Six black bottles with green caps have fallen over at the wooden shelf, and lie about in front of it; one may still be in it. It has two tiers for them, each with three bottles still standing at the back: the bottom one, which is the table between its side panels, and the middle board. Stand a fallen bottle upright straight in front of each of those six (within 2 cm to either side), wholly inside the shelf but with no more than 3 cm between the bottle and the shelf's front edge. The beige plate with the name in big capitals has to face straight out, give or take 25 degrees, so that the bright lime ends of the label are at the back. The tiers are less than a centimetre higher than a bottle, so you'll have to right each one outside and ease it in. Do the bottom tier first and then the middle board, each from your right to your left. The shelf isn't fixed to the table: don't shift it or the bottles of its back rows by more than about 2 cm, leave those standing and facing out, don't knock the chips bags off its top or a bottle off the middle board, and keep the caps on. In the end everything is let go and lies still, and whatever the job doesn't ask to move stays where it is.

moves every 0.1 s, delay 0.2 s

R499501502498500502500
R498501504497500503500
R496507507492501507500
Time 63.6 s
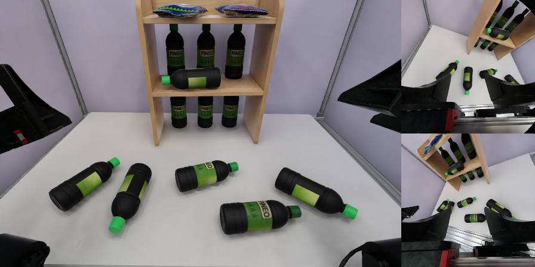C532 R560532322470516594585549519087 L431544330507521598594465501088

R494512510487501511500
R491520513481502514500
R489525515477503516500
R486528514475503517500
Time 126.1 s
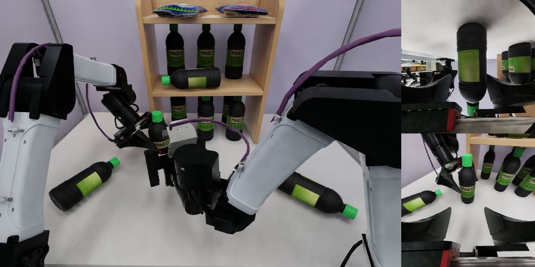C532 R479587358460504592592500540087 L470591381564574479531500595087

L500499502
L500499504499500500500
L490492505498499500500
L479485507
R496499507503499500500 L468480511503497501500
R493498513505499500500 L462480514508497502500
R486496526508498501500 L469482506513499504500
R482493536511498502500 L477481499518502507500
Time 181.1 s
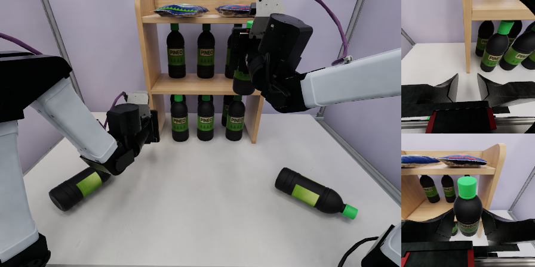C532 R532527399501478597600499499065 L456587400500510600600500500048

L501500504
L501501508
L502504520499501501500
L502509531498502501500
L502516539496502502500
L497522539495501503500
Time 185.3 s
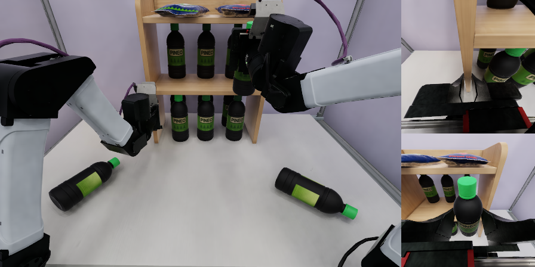C532 R532528399501478598600499499065 L457586418496506600600500504016

L504512487496499499490
L504513488496499499490
L504513487496499499490
L504513488496499499490
L503512491496500500490
L502512494496500500490
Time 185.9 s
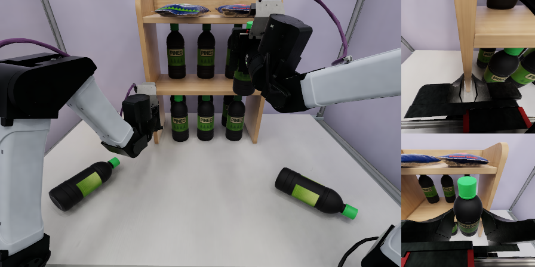C532 R532528399501478598600499499065 L458586417495506600600500505016

L502512494496501500490
L502512494496501500490
L502512494496501500490
L502512494496501500490
L502512494496501500490
L502512494496501500490
L502512494496501500490
L502512494496501500490
L502512494496501500490
L501506497498500500540
L500500500500500500540
L500499501501500500535
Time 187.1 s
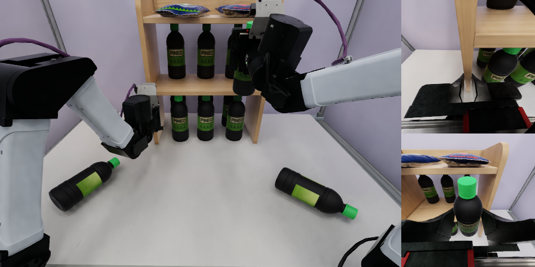C532 R532528399501478598600499499065 L458586416495505600600500505017

L494493505
R500498503503499500490 L492492501503498500500
R500495507505498501490 L491490497503497500500
R498489514511496502490 L491487482503497500500
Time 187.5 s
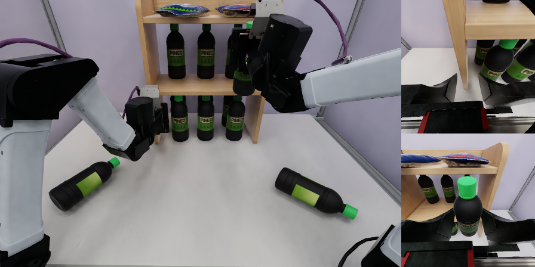C532 R532528399501478598600499499065 L461587414497507600600500503055

R498484520517494502490 L493480470504497499500
R496487521516494502490 L494474473505498499500
R496494530517495500490 L495471481507498498500
R495497536517495500490 L494475489506498498500
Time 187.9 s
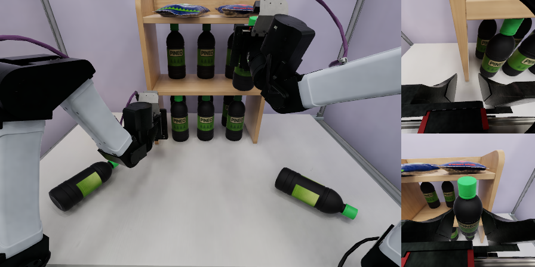C532 R533525402501470595600503500065 L460590407497511599600502503055

R495495530515495499490 L492485493504497499500
R497504527510497498490 L493490498501499500500
R497509521505498498490 L494492502498501500500
R495516521501498497490 L493500502491504501506
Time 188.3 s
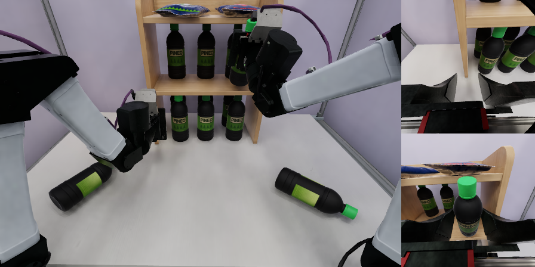C532 R533527412499461592600504502065 L461586401497509600600501502055

R495527522496499495490 L493506500485508502506
R497533519491499494490 L490507499480511503508
R497534516489499494490 L485507499477512503500
R498531516484499495490 L482505497476514503506
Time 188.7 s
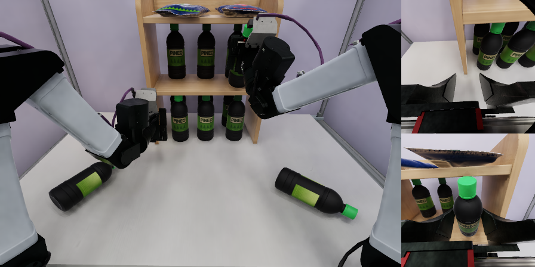C532 R533530417499460592600503502065 L461587399502518598600502498060

R498534518480499495490 L480505494474515503500
R499536519475499495490 L476506488473516503506
R500539519472499495490 L474506484472516503500
R501539517470500495490 L472505478472517503506
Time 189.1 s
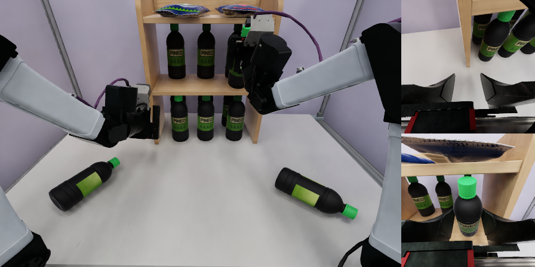C532 R532531420499466594600503502065 L456588398511539591599502487066

R502540515469500495490 L472504474472517502500
R503535514472500495490 L471502470472518502506
R503529512476500496490 L470501466472518501500
R504526510482500496490 L469499461473518500506
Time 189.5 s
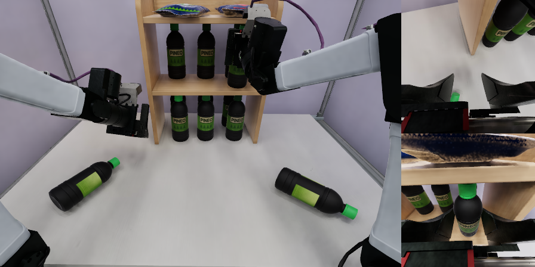C532 R532531425498482598600502502065 L447590394519562576597498476073

R503524509487500497490 L468499457473518500500
R502526508490500497490 L468501454473517499500
R502530508491500497490 L469502452473517499500
R502531507492501497490 L477504461478515498500
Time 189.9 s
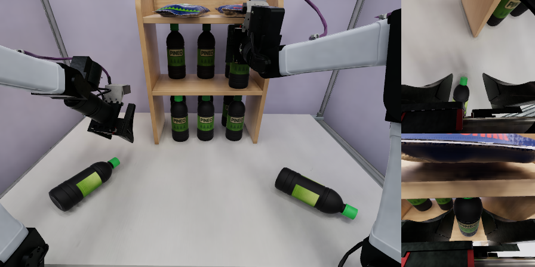C532 R532532426498495600600501502065 L437589385526578557594492467079

R501534507491501496490 L478505459478514497500
R502538507490501496490 L477503458479514497500
R502539507489501496490 L476500462482512497500
R502543507488501495523 L473498461482511497500
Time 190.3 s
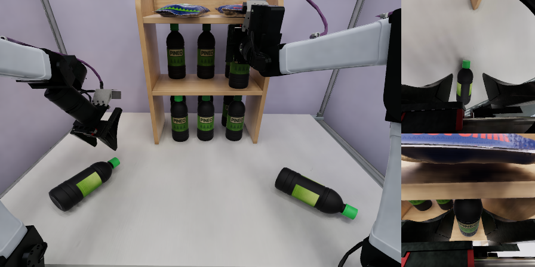C532 R533532426498495600600501502065 L430589374531588536590485459079

R502546507487501495523 L473498459481511496500
R502548507487501494522 L474498461481511496500
R502554507485501494500 L475499466481510495500
R502561507484501493500 L477499469480509495500
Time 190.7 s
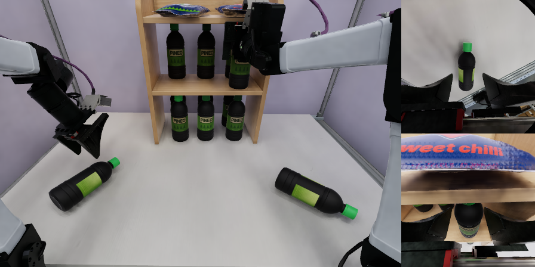C532 R532529426498493600600502502086 L422589364532593519587479456079

R503561501484501493500 L481499476483508495500
R503560495484501493500 L484498481485506496500
R505560480484502492500 L490498484490504496500
R506561466483503492500 L493497489493503496500
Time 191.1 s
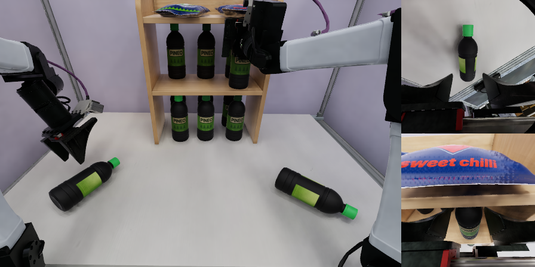C532 R532528426498491600600503502087 L416590359534594502584471454079

R507557458484503492500 L494497491495502497500
R504550469486503493500 L494497493496501497500
R502552474486502492500 L494497495497501497500
R502560480484502491500 L494498496497500497500
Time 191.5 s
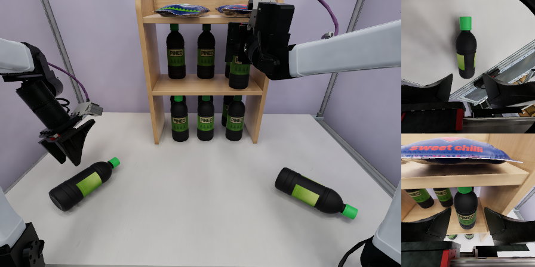C532 R534529418499492600600503502087 L415590357535594497582468453079

R502570480481502489500 L495498496497500497500
R501568481481502489500 L498499497498500497500
R501564483482501490500 L501499498
R502564486482502489500 L503499499
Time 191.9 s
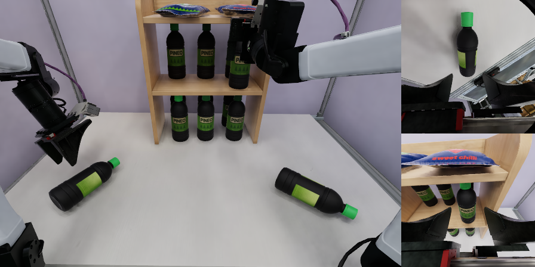C532 R534527411499490600600504502087 L413589356536593495582466454079

R502566489482502489500 L503499501
R501566490482501489500 L502499502
R500567490481501489500 L502500502
R501565489482501489500
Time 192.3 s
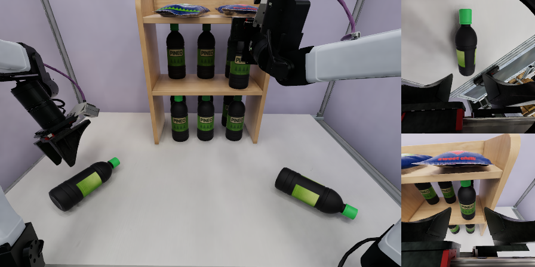C532 R534526407499490599600505502087 L413589355537593493581464454079

R500563491482501489500
R501565494482501489500
R501566498482501488500
R501568499481502488500
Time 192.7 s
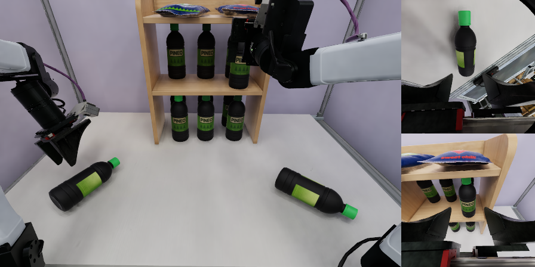C532 R534526404498490599600505503087 L414589355538592494581464454079

R501568499481502488500
R501567499481502488500
R501563499482501489500
R500553500485501490500
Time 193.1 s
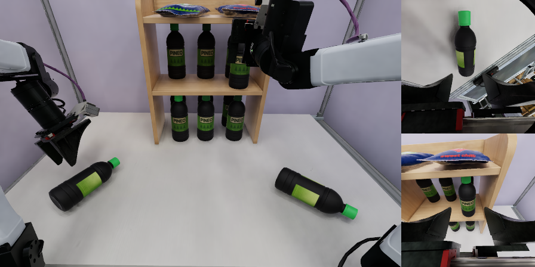C532 R534528403498491600600504502087 L414589355538592494581464454079

R500540501488500492500
R500526501492500494500
R500514500495500497500
R501504499
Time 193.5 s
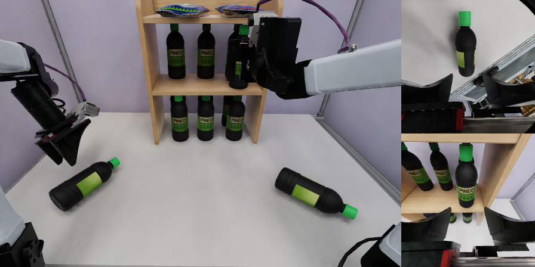C532 R534541403499503600600498501087 L414589355538592494581464454079

hold
R500498500
R500497500
R500496500
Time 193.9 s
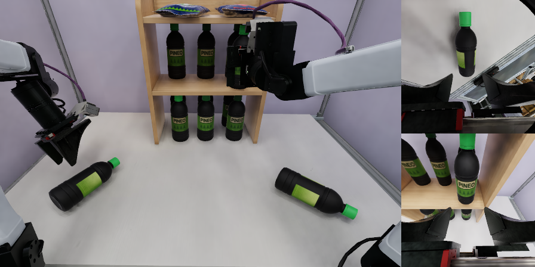C532 R534544403499507600600495501087 L414589356538593494581464453079

R500497500
R500497500
R500497500
R500497500
R500497500
R500501498499497499500 L502507501501500501500
R501506496496495498500 L504515503
R502512492493490496500 L509528505502500501500
R503515488490486494500 L512536507504500501500
R505514486490485494500 L514538509505500502500
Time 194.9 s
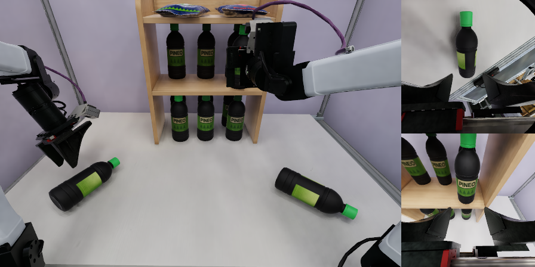C532 R534545403497508600600495503087 L414592355538593495582464455079

R511515481489482494500 L516536508504500501500
R513520475487478493500 L516533507504500501500
R517526469486477493500 L518523503503499500500
R519528466486477493500 L521516497
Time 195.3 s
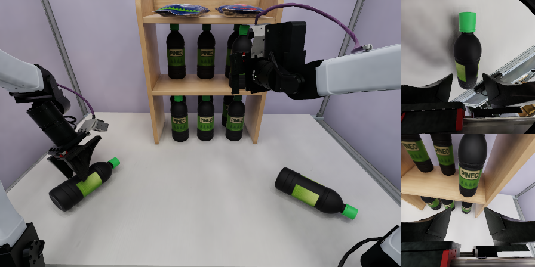C532 R536549399486518597598491516087 L418602354537593495582465455079

R517528465487478494500 L522508496501499499500
R517529464488479495500 L524502494
R517529464489480495500 L528496491
R518529462489481496500 L531494487
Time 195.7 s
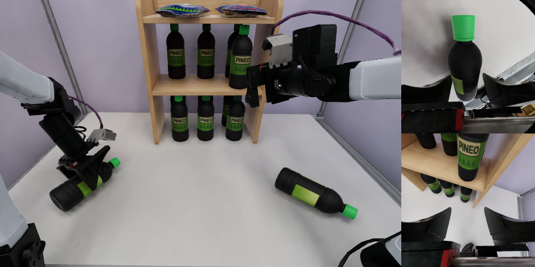C532 R544556390471531591594489534087 L423609353536593494582465455079

R512521471492484497500 L525493490501498498500
R512520470492485497500 L524495491501498498500
R513522469492484497500 L524496491501498498500
R519527464491484497500 L526497489
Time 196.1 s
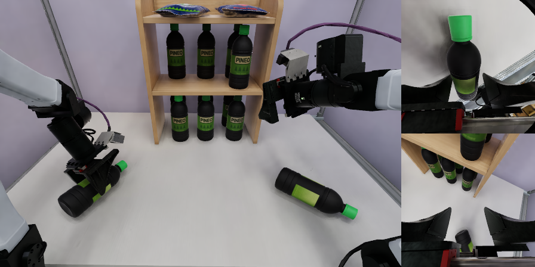C532 R551563382461540583588489546087 L430608349536593494582465455079

R514521470492486498500 L523495491
R512521468493486498500 L524495490
R511521467493485499500 L525497489
R518526462492485498500 L527497487
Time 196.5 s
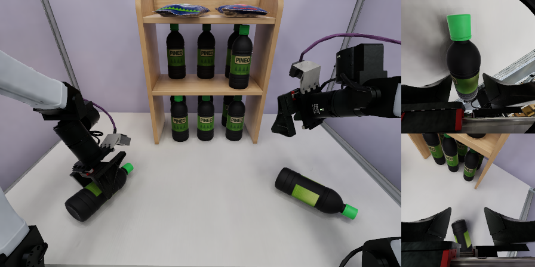C532 R557569374456547576583489555087 L436608346536593494583465456079

R513520469493487499500 L523497490
R510520467493486500500 L523496489
R510522464493485500500 L523497489
R516526459492485501500 L524498487
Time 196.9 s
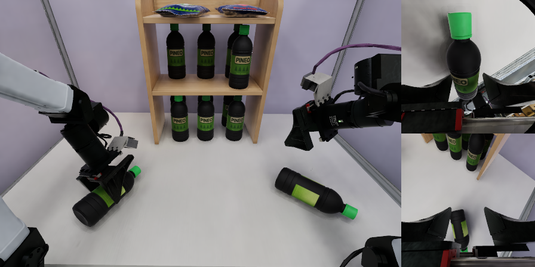C532 R564575367451552570578490562087 L442608342536593494583466455079

R510520466493488501500 L520497491
R506519465494487502500 L518497492501500498500
R506520463494486502500 L515497494
R511523459494487503500 L515498494501501498500
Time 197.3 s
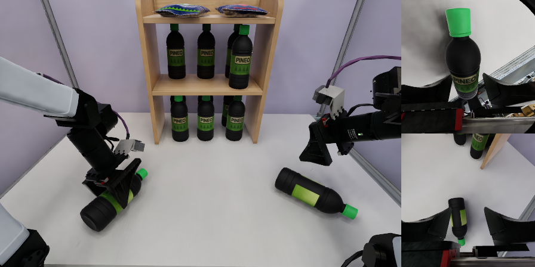C532 R571581359448557564573491568087 L447608338536593494583465455079

R516525456493488503500 L513499501501502498500
R512526455493488504500 L509501508501503498500
R508523456494488505500 L506503514501502498500
R499515466496490506500 L505502514501502499500
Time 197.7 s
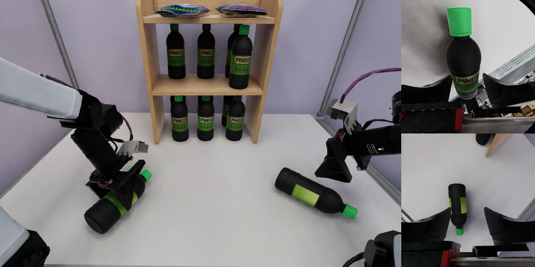C532 R579587350447562558568491572087 L450608337536593494582465455079

R497511471497492507500 L505500515502502499500
R496508476498495508500 L504498513503502499500
R500508477497498509500 L504499512503502499500
R498507479497499510500 L503499510503502499500
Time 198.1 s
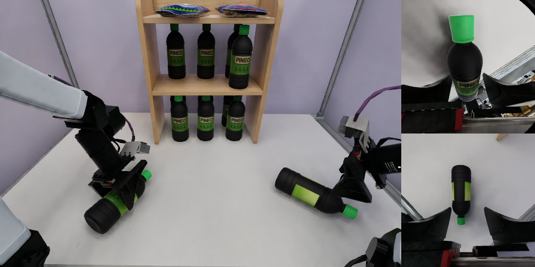C532 R585593342445566552563492577087 L451609339536593492582464456079

R495504482497499510500 L503499510503502499500
R493502485497499509500 L503499510503502499500
R492501487498500509500 L504499510503502499500
R492501487498501509500 L504499510503502499500
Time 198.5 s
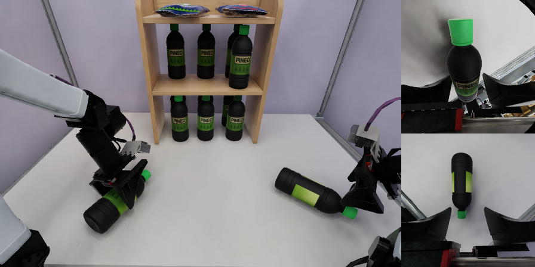C532 R588596338445566550563494577087 L451610339536593492582464456079

R493501487497502510500 L504499509503502499500
R493502487497502510500 L503498508503502499500
R492501488497502510500 L502499505502502499500
R490499490498502509500 L501500502
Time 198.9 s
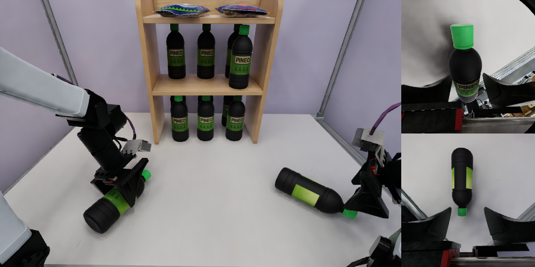C532 R590597336445566551563493577087 L451609341536593493582465456079

R488498491498501509500
R487498492497501510500
R488497492497501509500
R488497492497502510500
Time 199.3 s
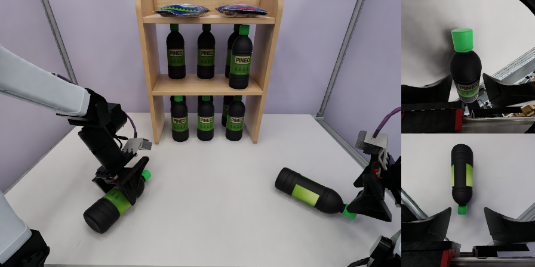C532 R591598335445566551564494577087 L451609342537593494581465454079

R489496494498502509500
R490496496499501507500
R492497498500500505500
R495498500500500503500
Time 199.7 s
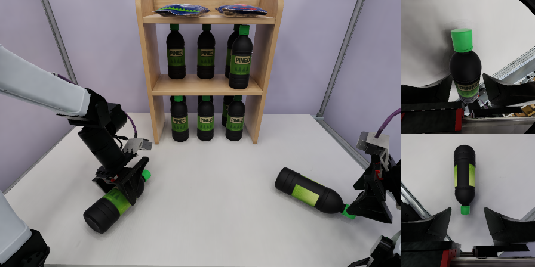C532 R590598334443565550565498576087 L451609342537593494581464454079

R497499500
hold
hold
hold
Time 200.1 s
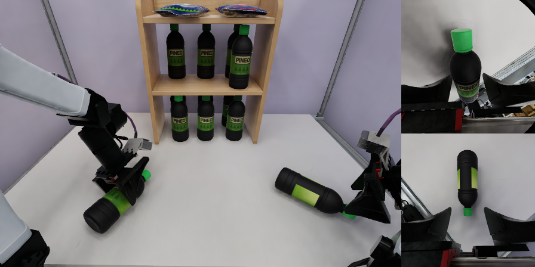C532 R588597333440562550565501576087 L451609342537593494581464454079

hold
L499501502502499503500
L498503505504497506500
L498504509507496512505
L497505511510493517505
L496504509510494517500
L495503508510494515500
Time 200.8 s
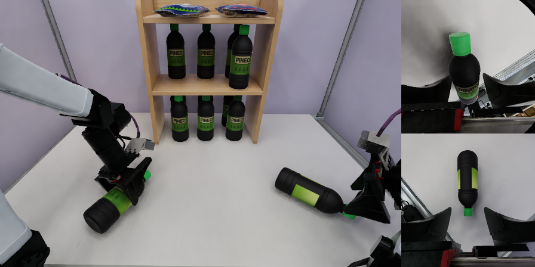C532 R588597333440562550565501576087 L453610343533594496582469452082

L492501505507494511500
L491501503505494508500
L491500502504494506460
L492500501503495504460
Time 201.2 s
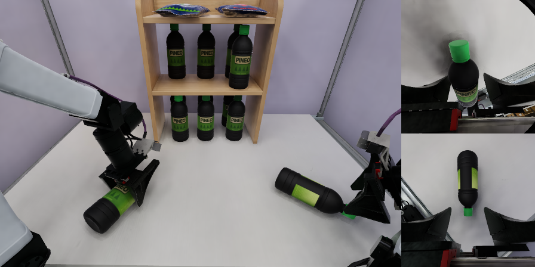C532 R588597333440562550565501576087 L454611345523597502585481451084

L493500500503496503460
L494500498502496503460
L494500498502497503460
L495500499501498502460
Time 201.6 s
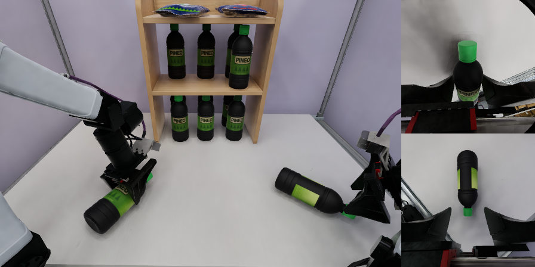C532 R588597333440562550565501576087 L453611345521598505586484452065

L497500498
L497501498
L498495498
L499489499500500501490
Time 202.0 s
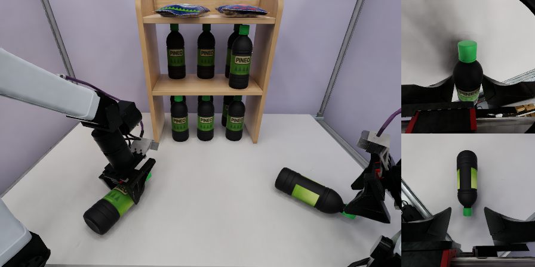C532 R588597333440562550565500576087 L453611345520598507588485454065

L500479502504498501490
L501469507508496501490
L508464516516495500490
L513464524522494499490
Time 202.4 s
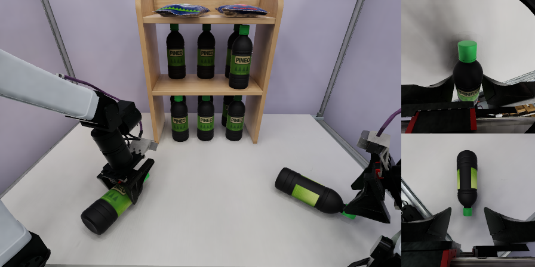C532 R588597333440562550565500576087 L451610345517598508588489455065

L519462531526493499490
L523461537529492498490
L527455542531491497490
L531449547533490497490
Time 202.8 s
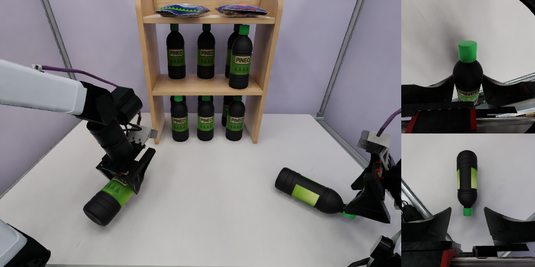C532 R588597333440562550565500576087 L454601348515596525590498457065

L536439554535490496490
L530445549529492495490
L534435556532492493490
L525447547525493493490
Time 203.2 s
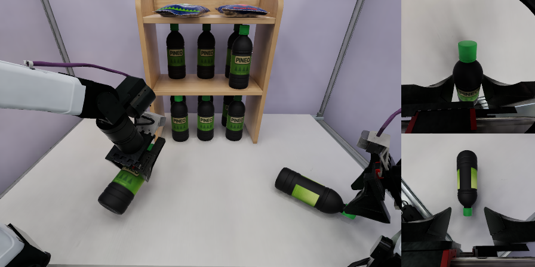C532 R588597333440562550565500576087 L461594354511589545592509461065

L530440549528493494490
L538433552532493493490
L533441547528494493490
L537433551532494492490
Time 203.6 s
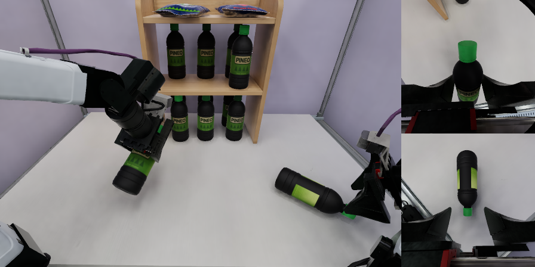C532 R588597333440562550565500576087 L466584361509580560593514466065

L525443543526494492490
L529434547530493492490
L526441540526494492490
L533431544531494491490
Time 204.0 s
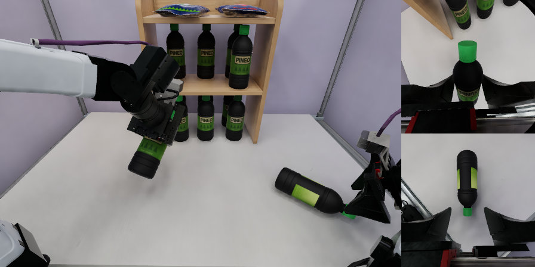C532 R588597333440563550565501576087 L473576368509569572594519471065

L527438538527494490490
L531427543532493490490
L525434537527494490490
L530424540532493489490
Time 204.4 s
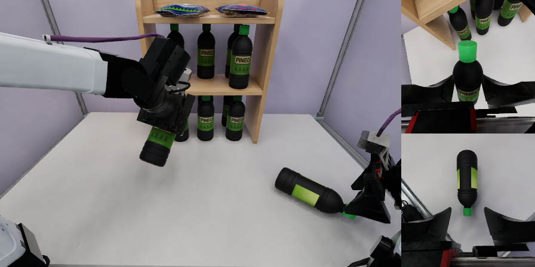C532 R588597333440563550565501576087 L479569373508559580594521475065

L524432534528494489490
L528423537532493488490
L522431532528493489490
L518436528524494489490
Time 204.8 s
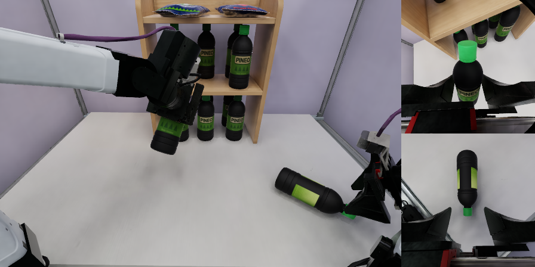C532 R588597333440563550565501576087 L484563378507548588595523480065

L521428528528493487490
L517433525525494487490
L525422529531493485490
L521428525527494485490
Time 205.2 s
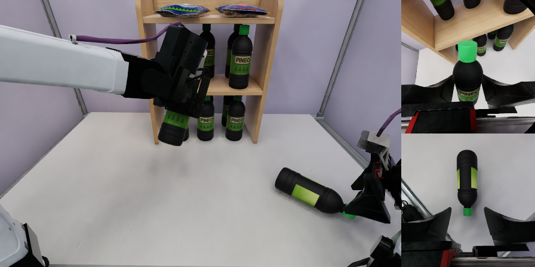C532 R588597333440563550565501576087 L488558382505538592596525485065

L516432521524494486490
L519426521528493484490
L514430518525493485490
L522422522531493483490
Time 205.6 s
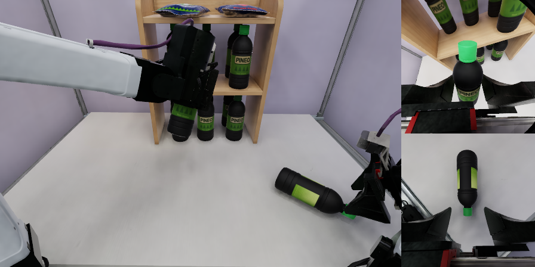C532 R588597333440563550565501576087 L493553386504527596596524489065

L517428517526494483490
L520421518531493481490
L514427513527494482490
L517421514531494480490
